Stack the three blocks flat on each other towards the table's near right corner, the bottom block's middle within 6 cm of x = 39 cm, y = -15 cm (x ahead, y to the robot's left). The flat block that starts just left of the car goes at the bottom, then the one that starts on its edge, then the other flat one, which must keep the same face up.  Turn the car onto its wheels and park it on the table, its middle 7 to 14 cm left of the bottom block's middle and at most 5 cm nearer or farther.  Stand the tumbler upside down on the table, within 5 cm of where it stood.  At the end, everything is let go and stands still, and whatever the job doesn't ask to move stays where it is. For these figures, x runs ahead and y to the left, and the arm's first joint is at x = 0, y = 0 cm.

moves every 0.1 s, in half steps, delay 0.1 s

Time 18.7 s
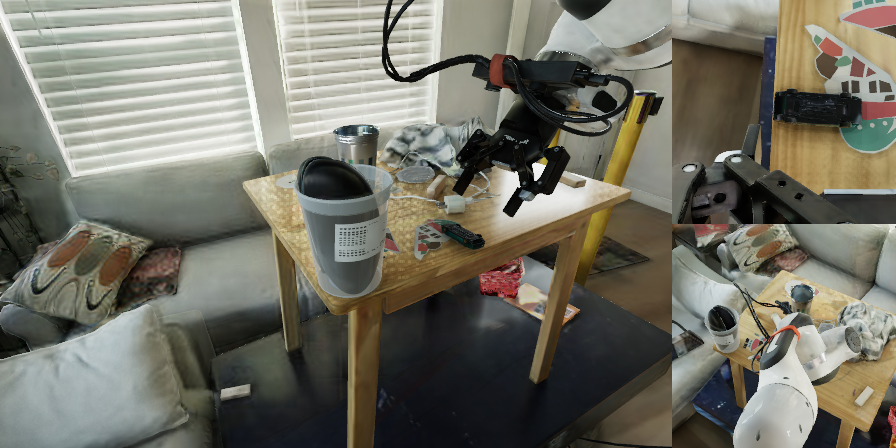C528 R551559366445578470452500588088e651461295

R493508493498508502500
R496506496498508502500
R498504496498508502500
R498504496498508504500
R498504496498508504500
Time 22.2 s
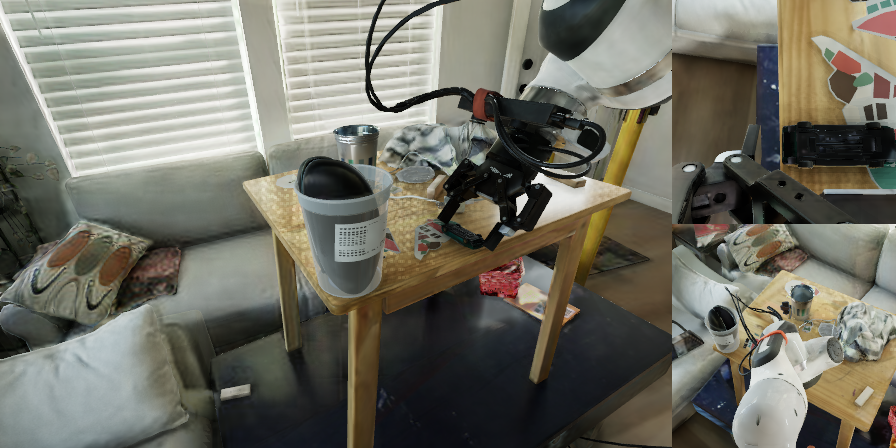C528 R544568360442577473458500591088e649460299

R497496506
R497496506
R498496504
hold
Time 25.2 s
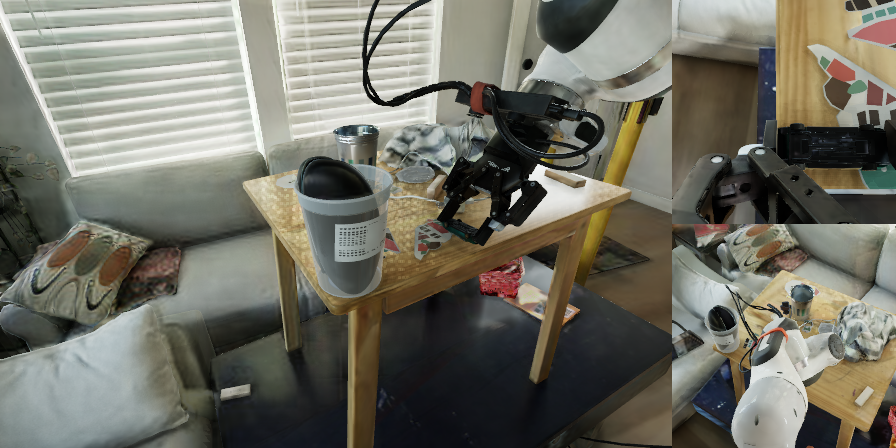C528 R544564361443577472457501590069e649461297

R576410552520502460490
R585440557523504455490
R563470545518504464490
R563490547518502462490
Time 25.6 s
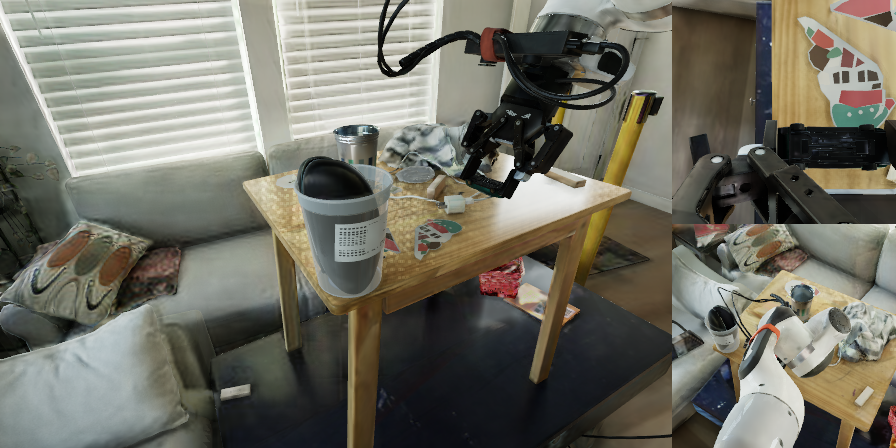C528 R555551368459589481457499590069e652463288

R566498551518502458490
R553498545514502464490
R556492550516502464490
R562492554518500460490
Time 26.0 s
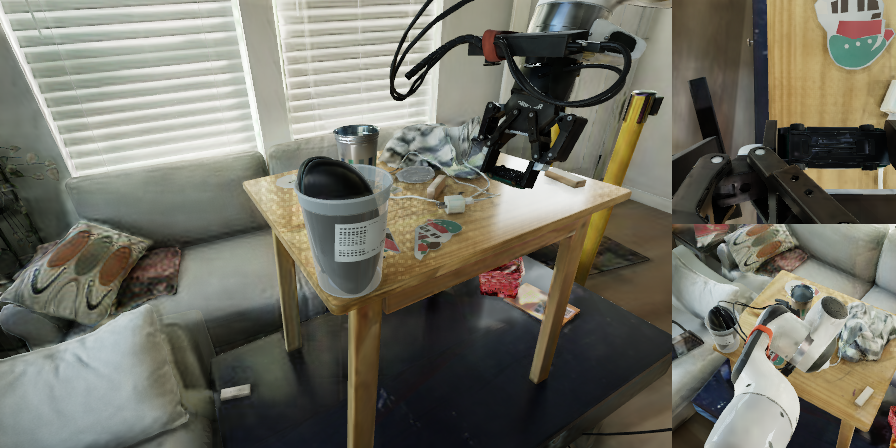C528 R565552374475596488457500590069e650464286

R551492547514500466490
R556492550516502464490
R560492556518502462490
R550492549516500466490
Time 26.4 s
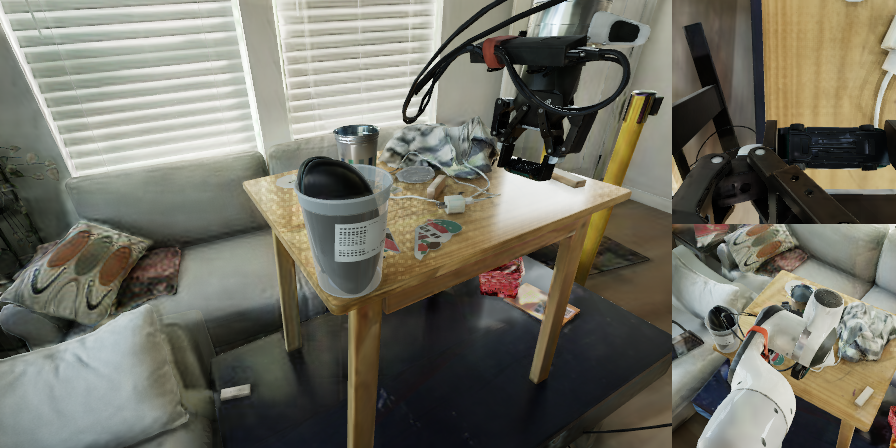C528 R573552379490599495457500591069e647464285

R552498553516500464490
R556504556518500462490
R546504551515500468490
R542524550513500468490
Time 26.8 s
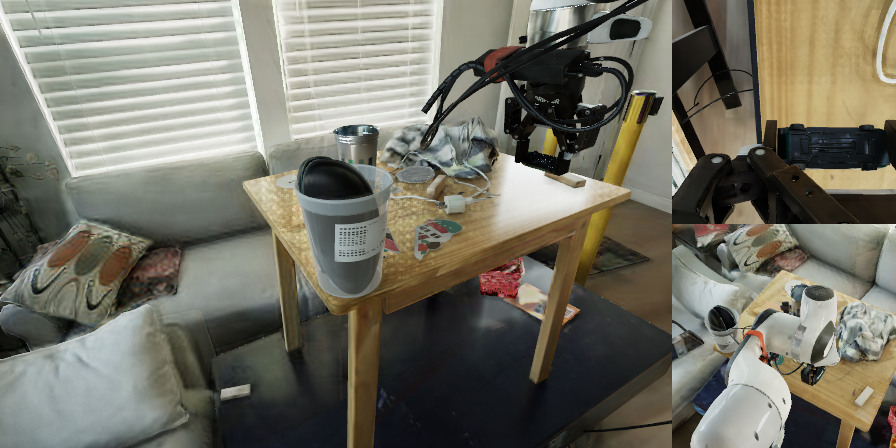C528 R584553386510599505458500591069e644464285

R539542548513500470490
R539554548513498470490
R527566541512498479490
R512568535511498487490
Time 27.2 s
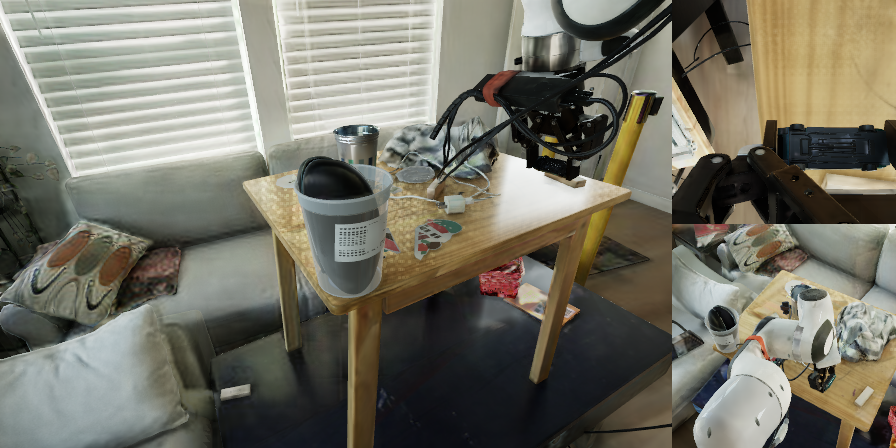C528 R592559390525596509459502591068e641463287

R501562528507496493490
R497552525508496495490
R490540523506496497490
R488532523506496499490
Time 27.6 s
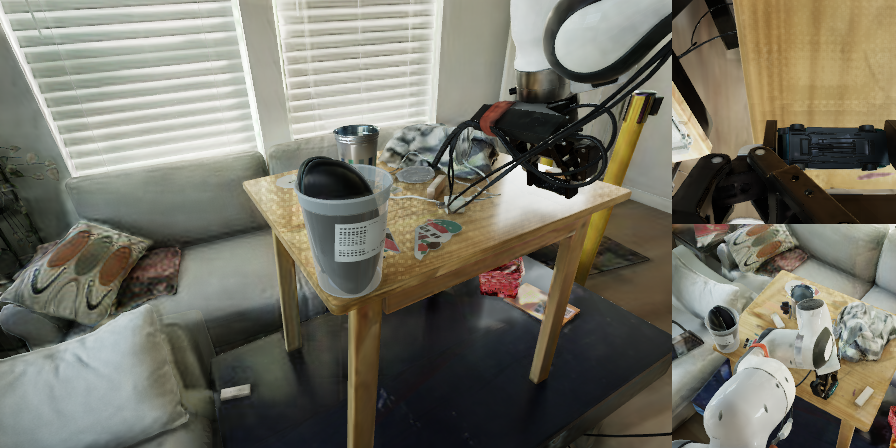C528 R594567391529595510459503591068e638462291

R484526522506496499490
R484522522506496501490
R486516522506496501490
R486512520506496501490
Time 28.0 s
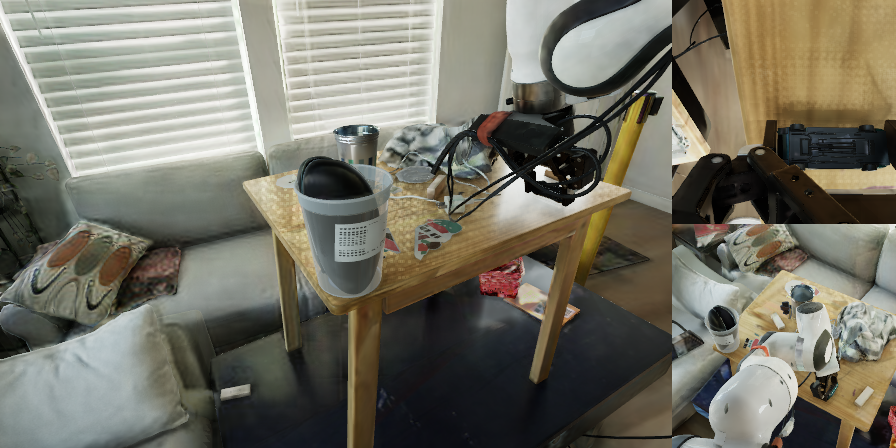C528 R593569392529595510459503591068e638462292

R488508519506496501520
R488506519506496499520
R488506517506496499520
R488506517506496499510
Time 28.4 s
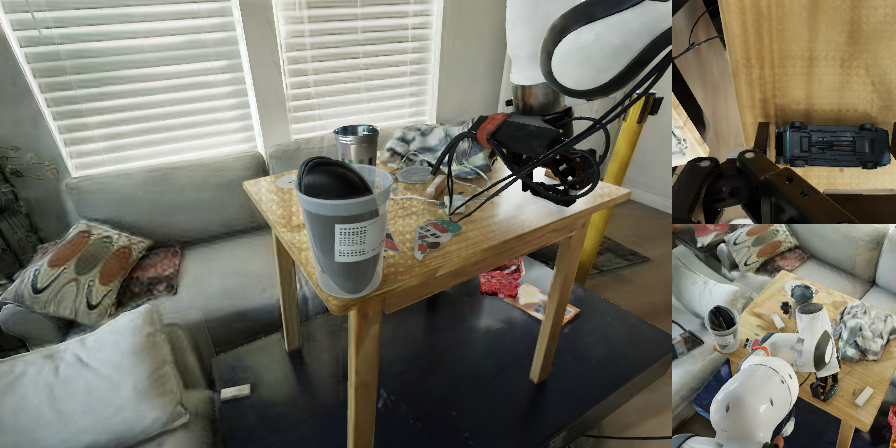C528 R593569392529595511459502591087e637462293

R487506513
R491506509
R495502507
R496500504
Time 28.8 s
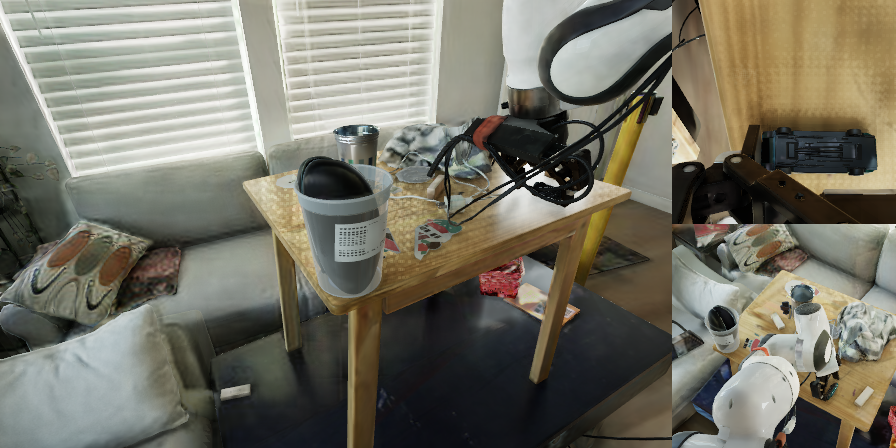C528 R592571394529595513458500591088e637462294

hold
R498496502
R498496500
R500496500
R500496498492500515500
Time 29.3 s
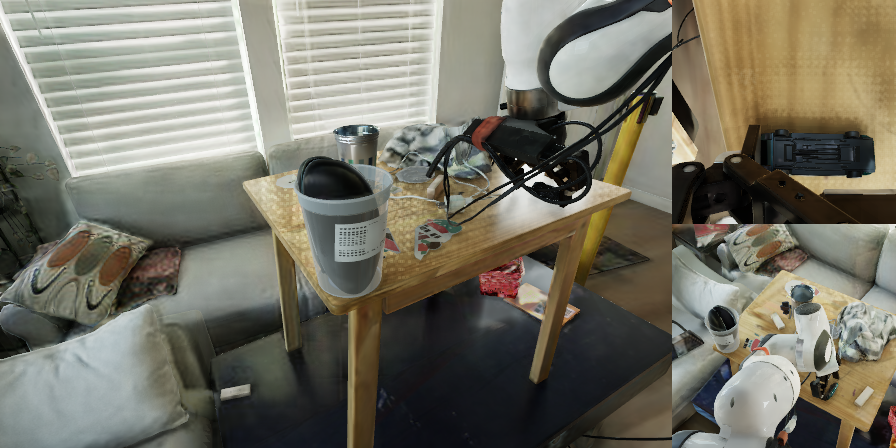C528 R592571394529595513458500591088e637461295

R500494498485500530500
R500494496480500542500
R499492494477498549500
R499492488477496551500
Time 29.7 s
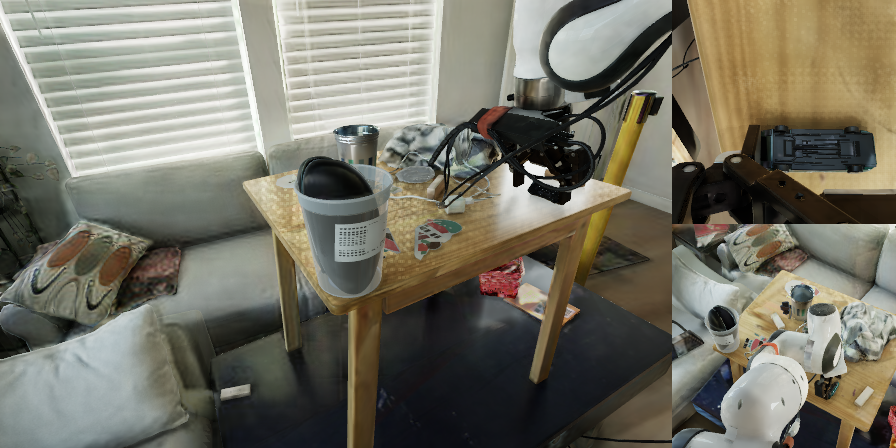C528 R592570396515599505460501592088e639461296

R496492480480494553500
R494494479480494553500
R491494477482494554500
R491494477482496554500
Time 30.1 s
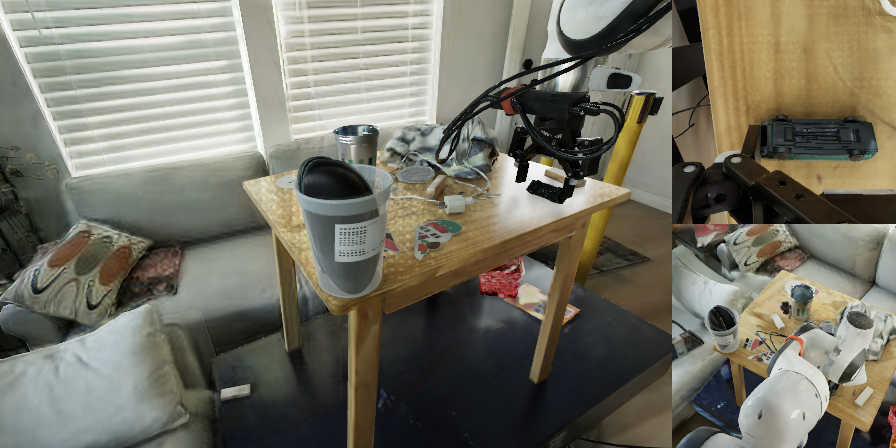C528 R592569396493600495460502591088e643461297

R491494477480496555500
R491494475480496553500
R489494473478494553500
R485496475476494553500
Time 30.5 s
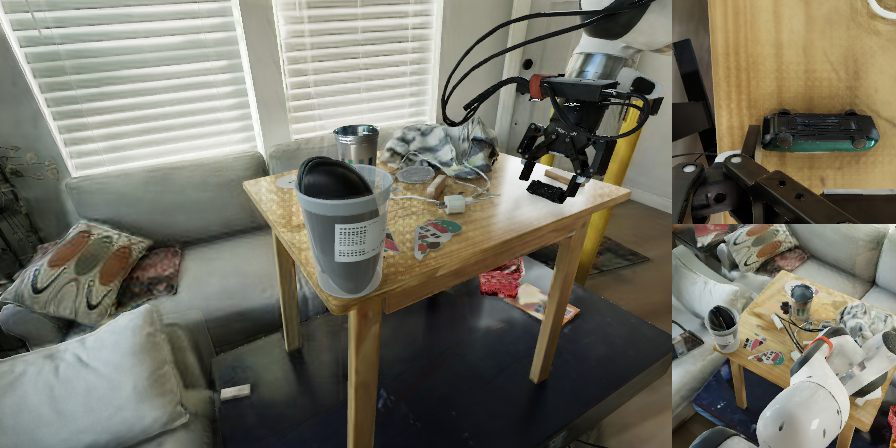C528 R593568396469594486460500592088e647460300

R483496478476494555500
R482496480476494555500
R482494484476494555500
R481492490478494555500
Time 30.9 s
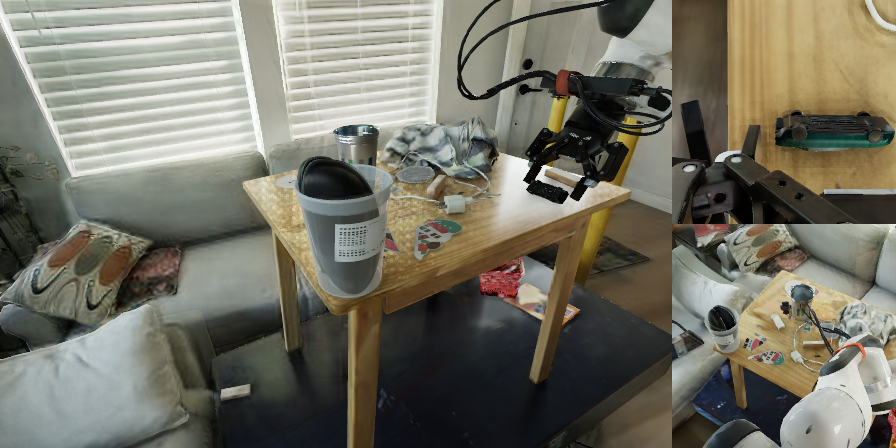C528 R593569393446580475460501591088e649460306

R479490494478496557500
R480488498484496542500
R482490500491496527500
R480486500496496517500
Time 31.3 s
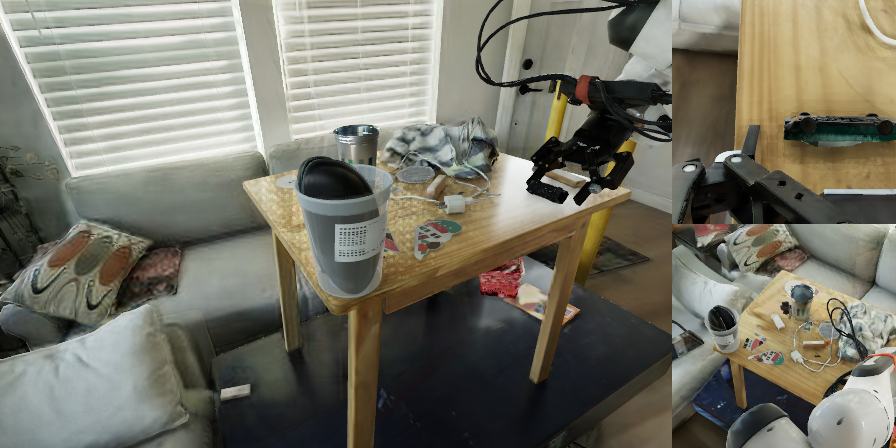C528 R593570393431565468459502591088e649459314

R480484498499496512500
R481484494499496510500
R481484494501496510500
R485488496501498508500
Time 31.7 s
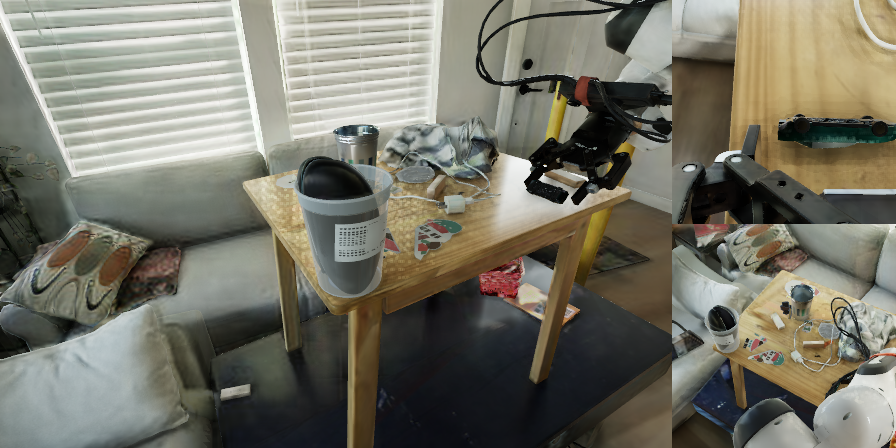C528 R592569393430564467458501591088e648459316

R492492497501498506500
R498494498
hold
hold
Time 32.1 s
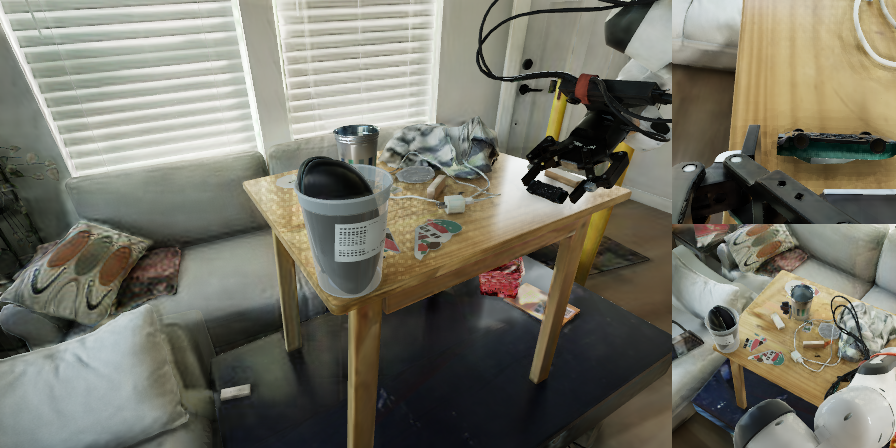C528 R591568393429562466457500590088e648459316

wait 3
R504502502500504500500
R511502505
R511502505
R508502503
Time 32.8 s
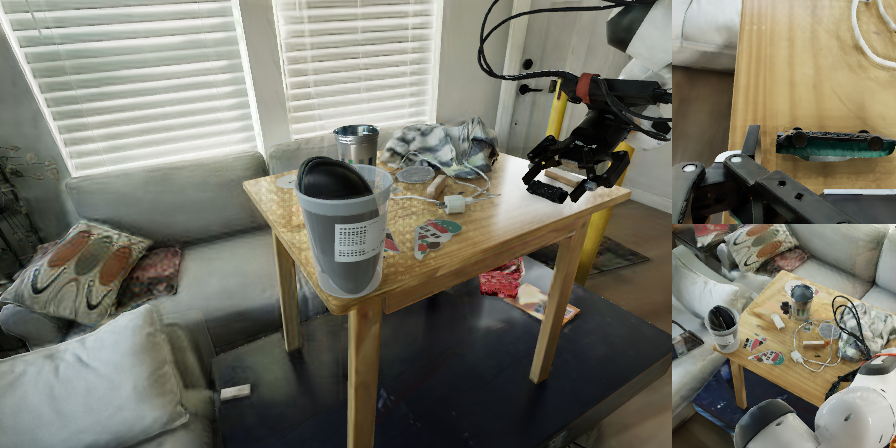C528 R591567393428561467458500591088e649459316

R506502501500504500465
R504502502500502500465
R504502500500502500468
R504502500500502498478
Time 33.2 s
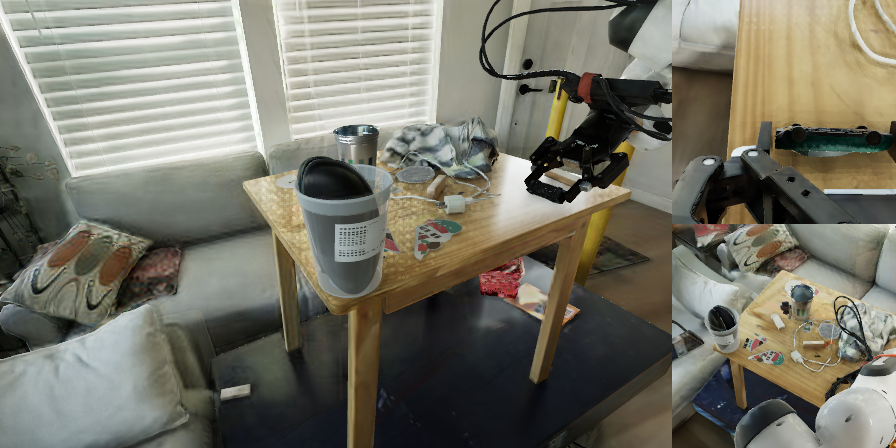C528 R592567394428561467459500591069e649459316

R504502500500502498484
R504502500500502498484
R502502498500502498484
R502502498
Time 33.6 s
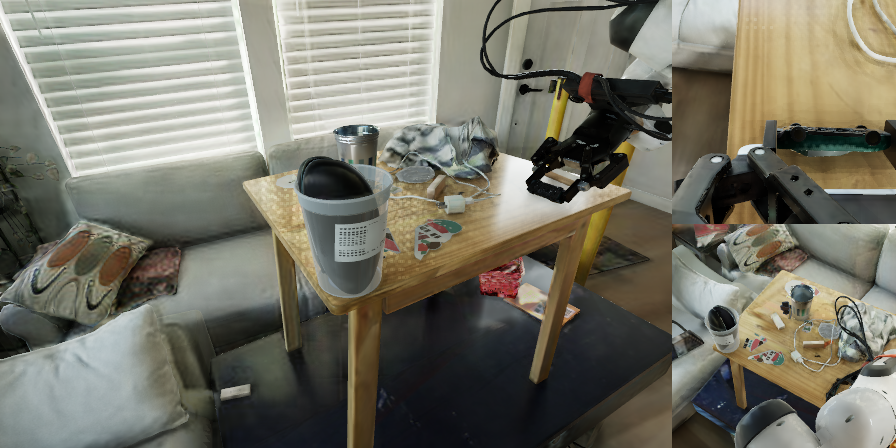C528 R592567394428561468459500591069e649459316

R500502496
R500502496
R500502496
R500478496506494501490
R500452496513490505490
R500424498521482508490
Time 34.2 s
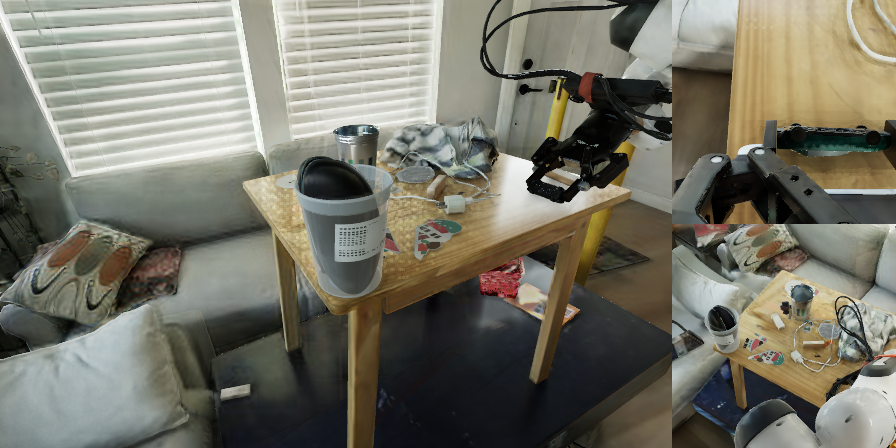C528 R592567394428561468459499591069e649459314

R502400496527478511490
R504414498555452524490
R506440497580428536490
R508468495599412544490
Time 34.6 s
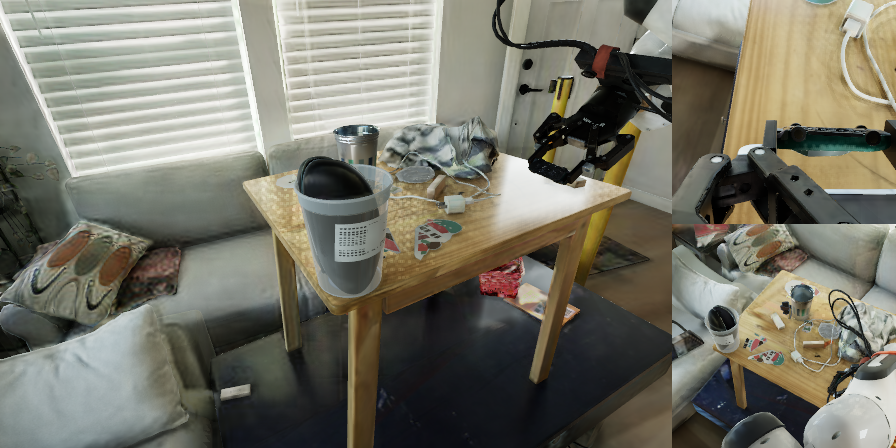C528 R591556394427562470445475580069e651460309

R506486495608402547490
R504492498612398548490
R502494498614398548490
R502494500616398550490
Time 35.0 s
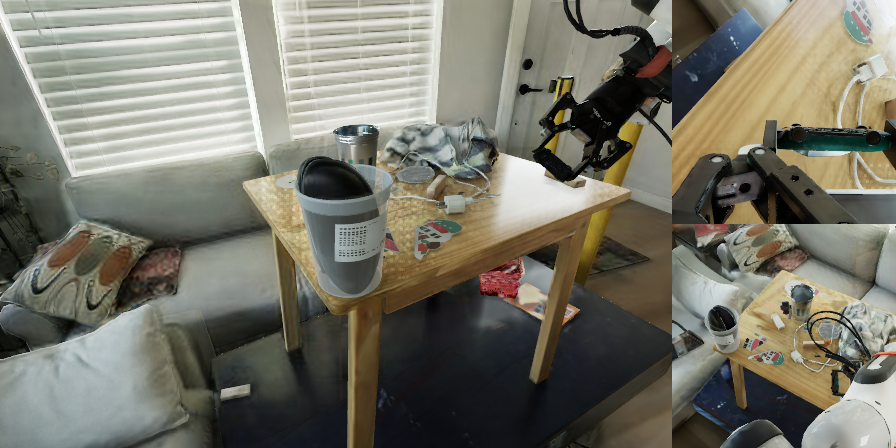C528 R592555393427561469432430522069e653460307

R502494504616398550490
R503494506618400550490
R503492508620400549490
R503492508620400549490
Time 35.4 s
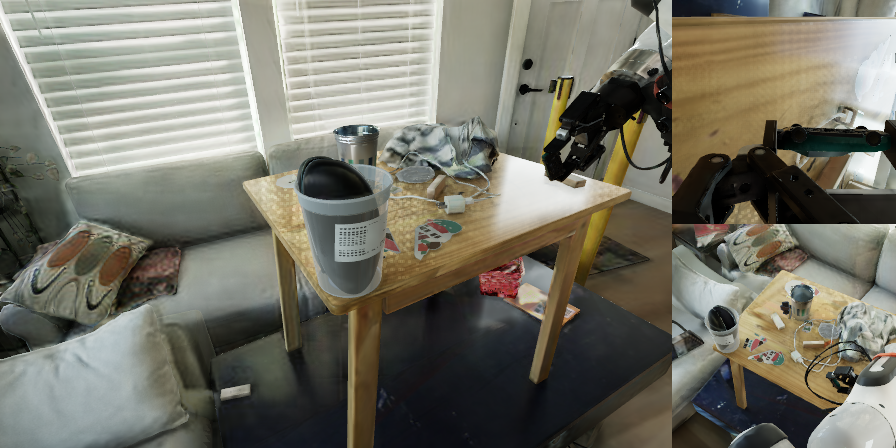C528 R591555393427561468459424450069e656460308

R503492508620400549490
R503496506599418542490
R501500506578436532490
R500506504561450524490
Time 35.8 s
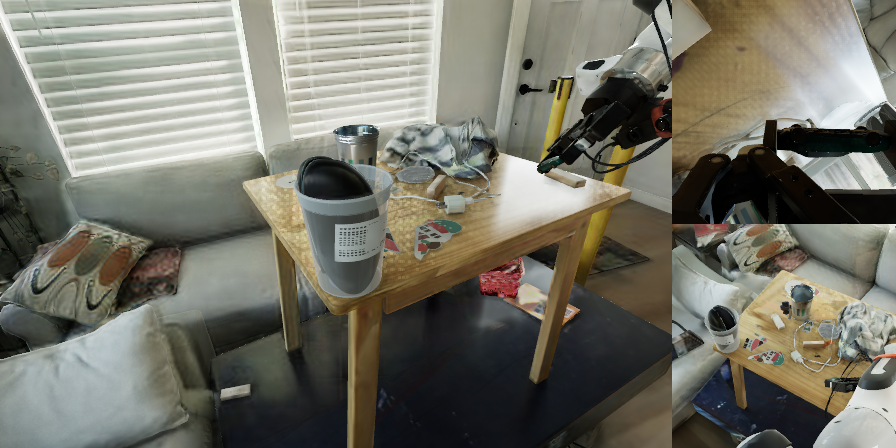C528 R591555393427561468503456410069e658460308

R500510502553456520490
R500518502551458521490
R500524502549460521490
R500528504540468516490
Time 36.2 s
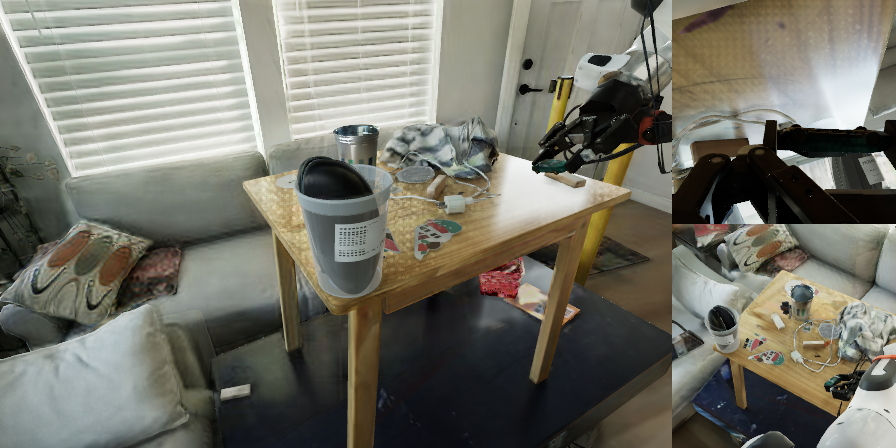C528 R591557392428561468525479405069e659461309

R500528504531474511490
R499526506523480508490
R499526508521484508490
R499526510519486506490
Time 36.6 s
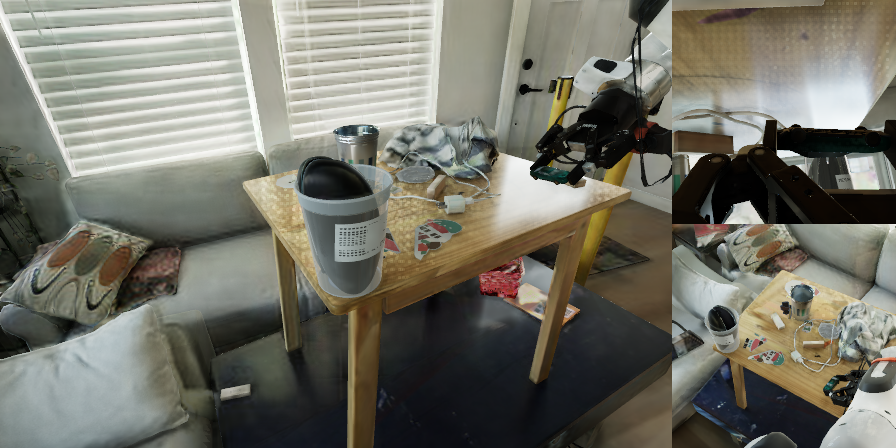C528 R591560392428561468534491406069e659461310

R499526512517486506490
R499522512515488506490
R497516512511492505490
R497510512509494505490
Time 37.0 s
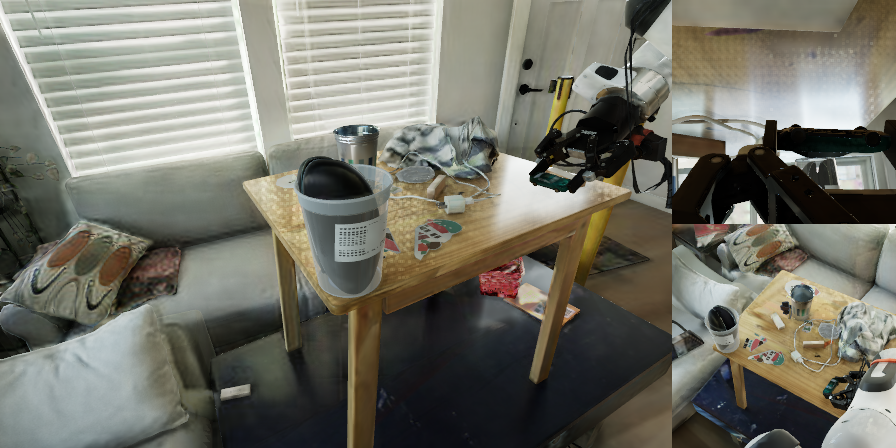C528 R591563391428562468539496408069e659461311

R495506513506496503490
R495504513506496503490
R495504513506496503490
R496504515506496503490
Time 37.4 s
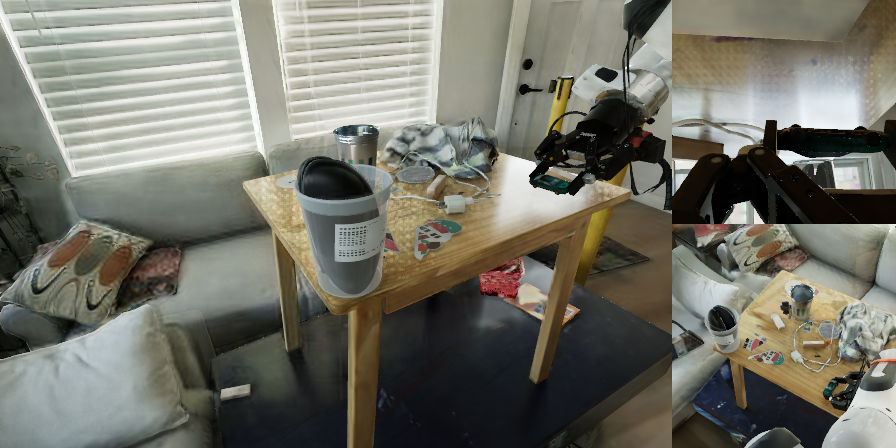C528 R591563391428562468539497408069e659460312

R497502512504498504490
R497500510
R499498510
R499496508
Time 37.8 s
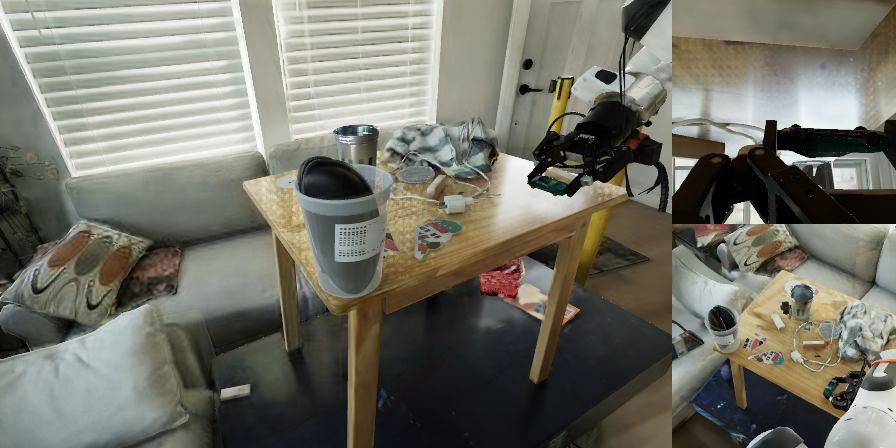C528 R591564392428561468540500408069e659461313

R499496506
hold
hold
hold
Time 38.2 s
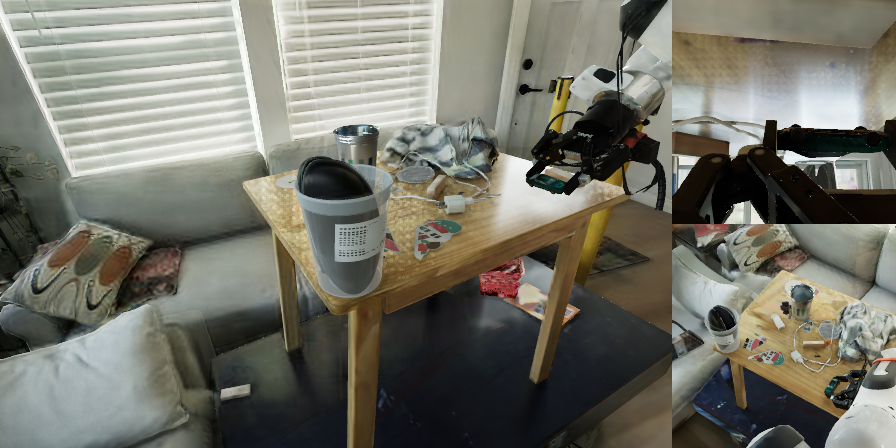C528 R591564393428562468540500408069e659460313

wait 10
R500510498
R500520500
R500528502
R500532502
R500526502
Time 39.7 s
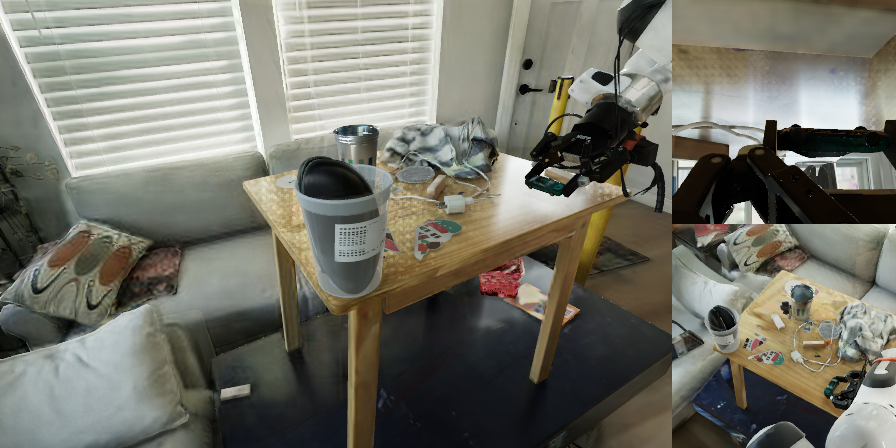C528 R591566393428561468540499408069e658460315

R500520504
R500512504504500500519
R500508504504500500519
R500506504504500500519
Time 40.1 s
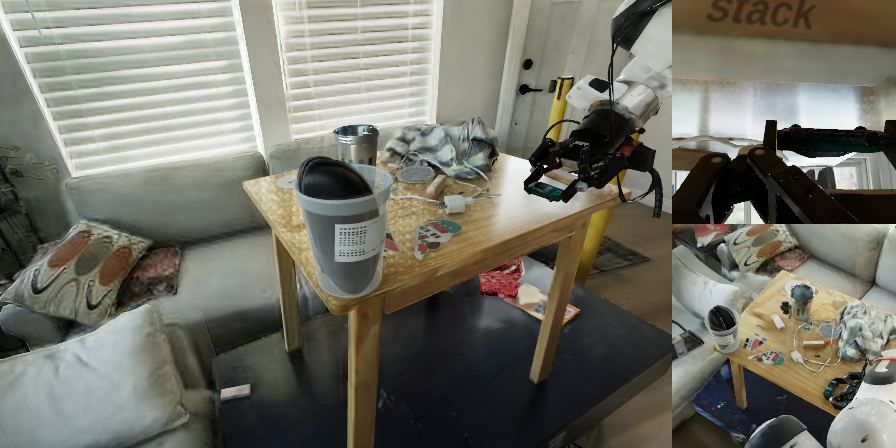C528 R591567393428561467540498409078e656460316

R500506504504500500510
R500506504
R502506504
R502506504
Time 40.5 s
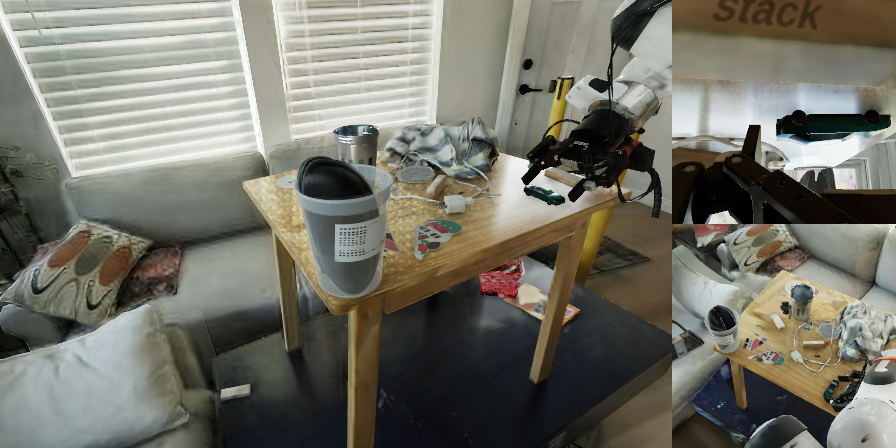C528 R590567393428561467541499409088e656460316

R502504502
hold
hold
hold
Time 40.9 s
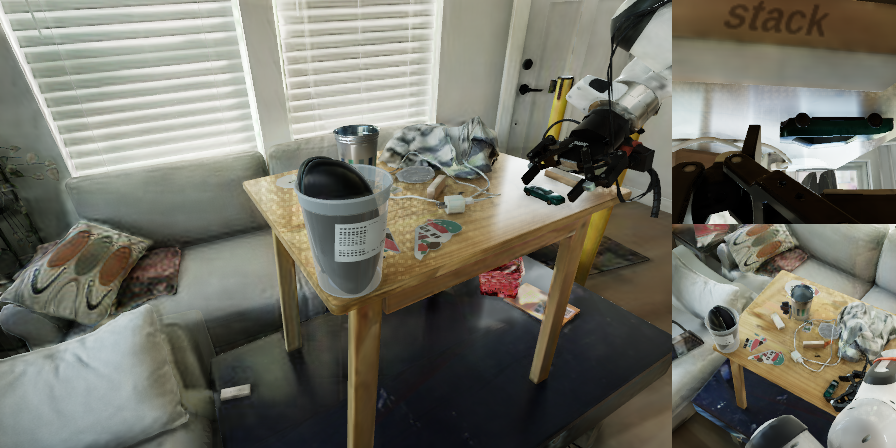C528 R591568394428562468540500408088e657460316

hold
R515476508500506498500
R528450521500512496500
R507442525499526492500
R485438526500540486500
R456448517500548482500
R434460503498552482500
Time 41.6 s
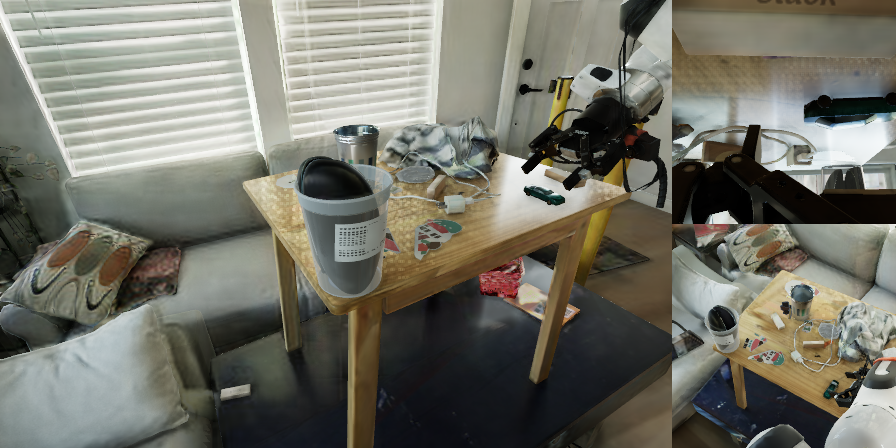C528 R589562400427566480526499403088e659461311

R425468496498554484500
R427474496498556484500
R429478498498556484500
R430478500498556484500
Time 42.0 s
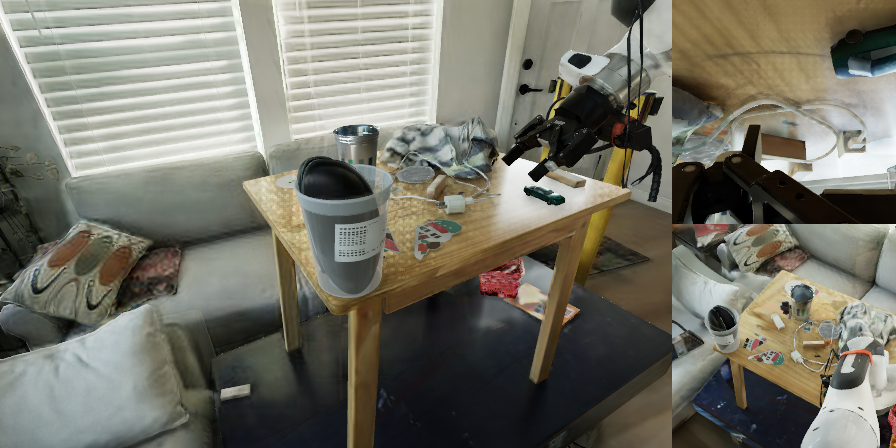C528 R578560401430571496503497400088e661461303

R428478502496556484500
R426478502496556484500
R426480504498556484500
R432484505498552486500
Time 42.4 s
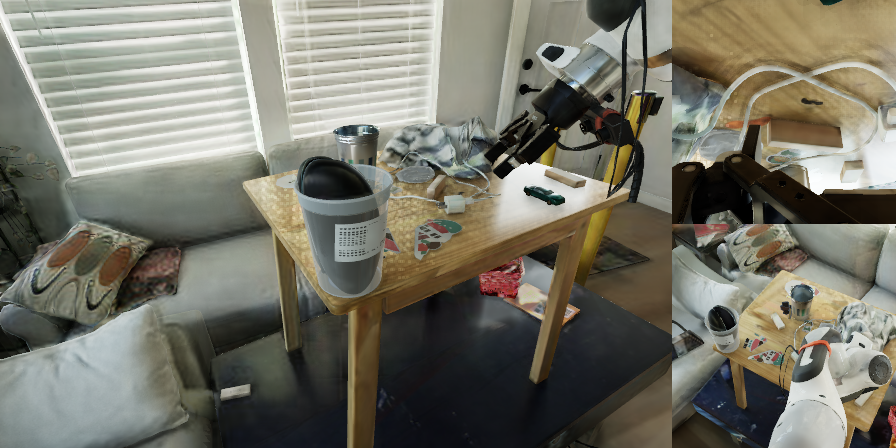C528 R565557402439577516473498404088e658461299

R449492510499542488500
R466508516497530488500
R478516522497522490500
R481518526497518492500
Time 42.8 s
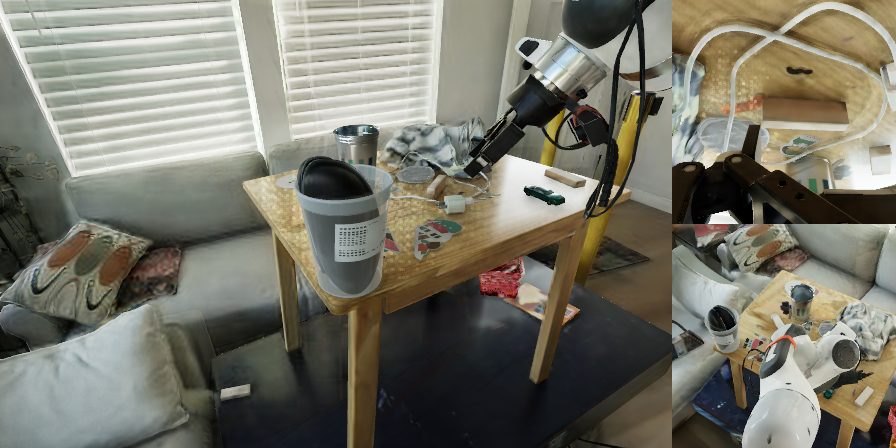C528 R558557401445580525458499409088e653461298

R479514526499514494500
R479512524499512494500
R478508522499510494500
R478508522499510494500
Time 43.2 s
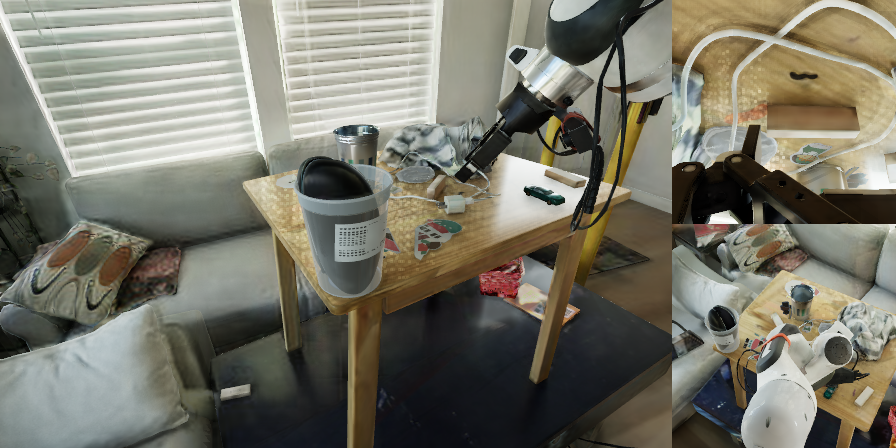C528 R556559402448581527453499412088e649460300

R478506520500510496500
R482504520500508496500
R486502518500506496500
R490500515
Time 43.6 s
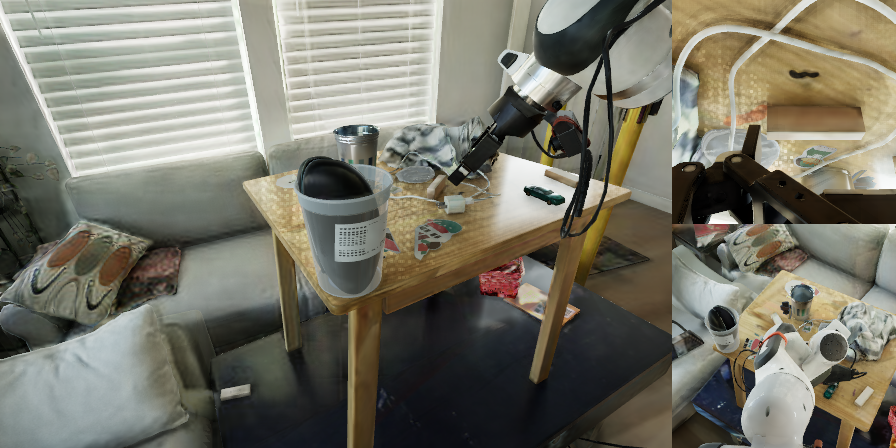C528 R554561403450582528451500413088e647460302

R492496515
R493496513
R493496513
R495496511
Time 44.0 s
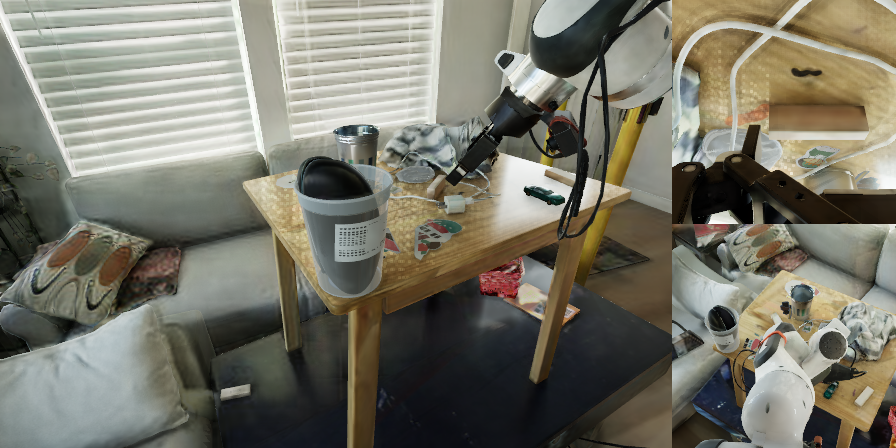C528 R553561404450582529450500413088e646460303

R497498506
hold
hold
hold
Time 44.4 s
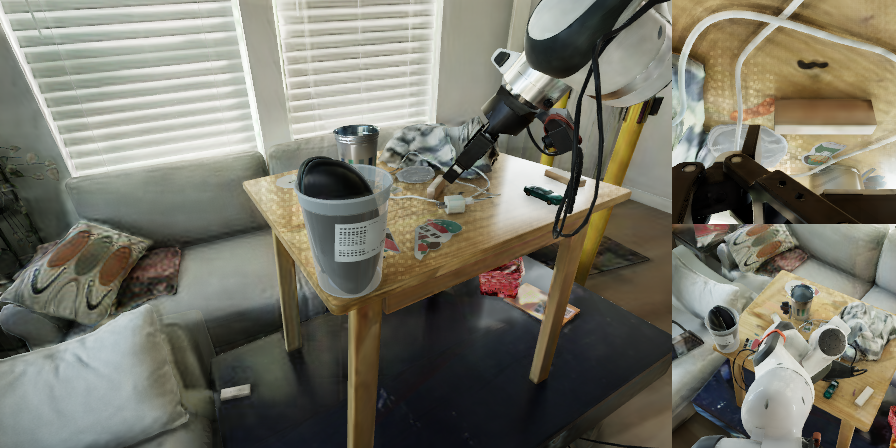C528 R553560405451582530449501414088e645460303

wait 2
R492514501
R487524505
R481532508
R481528508
R479526508
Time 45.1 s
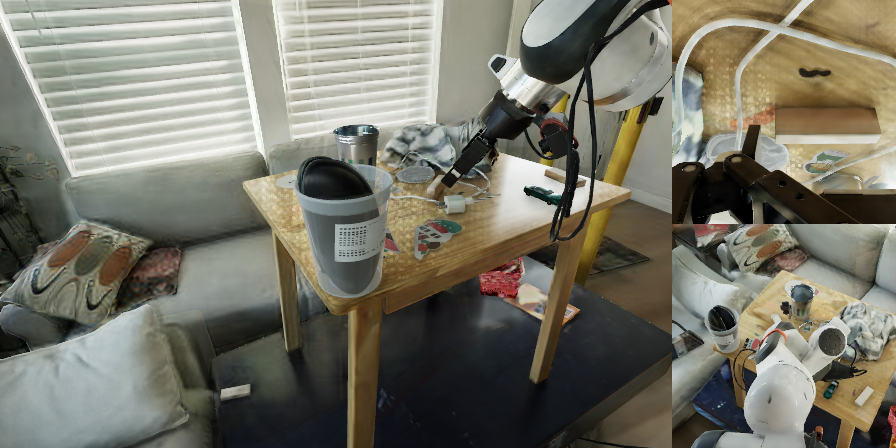C528 R552564406452583529449500414088e643459306

R479520508
R481518508
R481516508
R483516508
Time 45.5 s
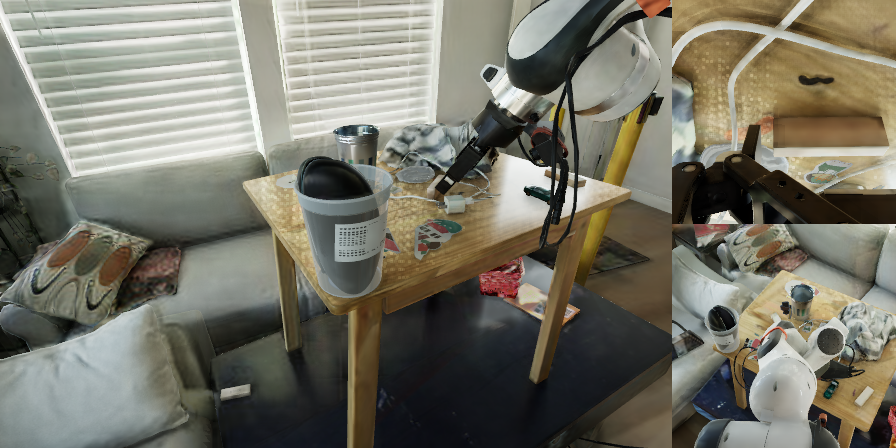C528 R550567407452583529448500414088e640459310

R483516508
R487514507
R490510505
R494506505
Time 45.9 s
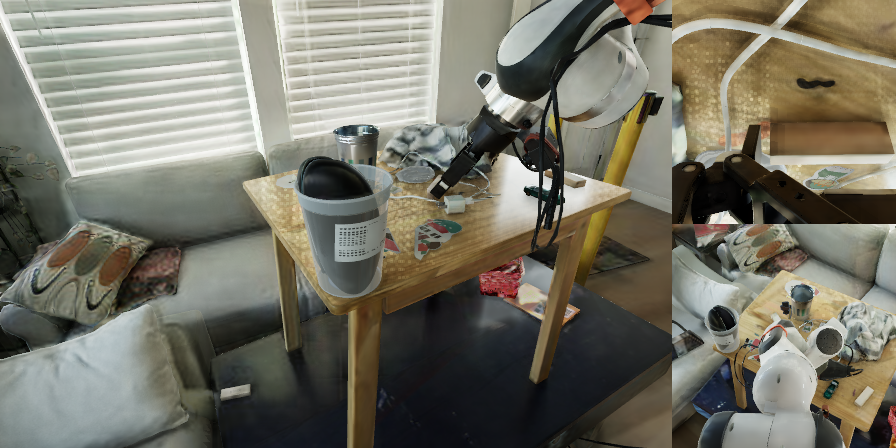C528 R548569407452583528449500414088e639459312

R496502504
R496498502
R496498502
hold
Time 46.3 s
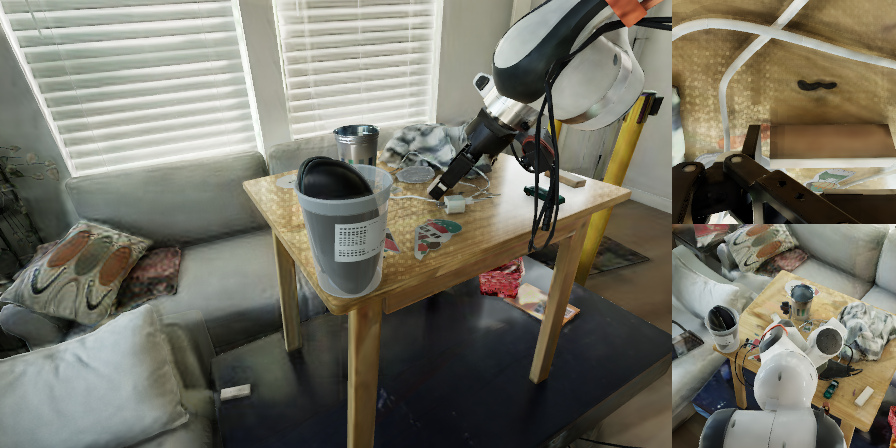C528 R548569408452583529449500414088e638459313

hold
hold
hold
R500500500500500502471
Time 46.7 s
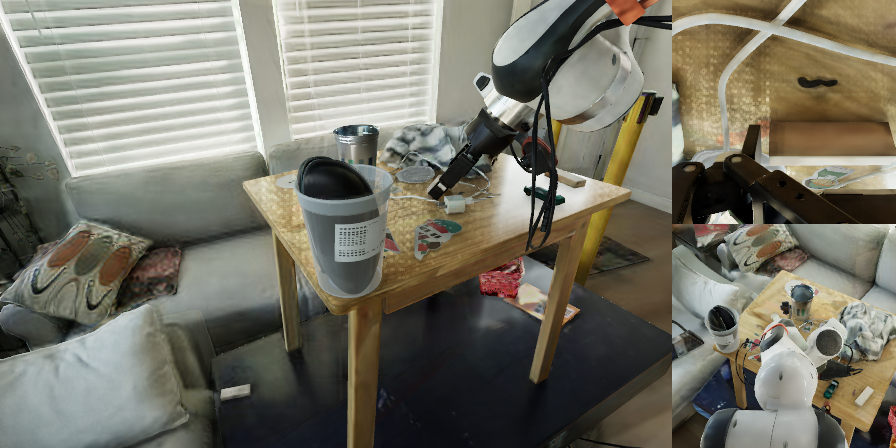C528 R548569408451582529449500414088e638459313

R500500500500500502471
R500500500500500500474
R500500500500500500484
R502500500500500500485
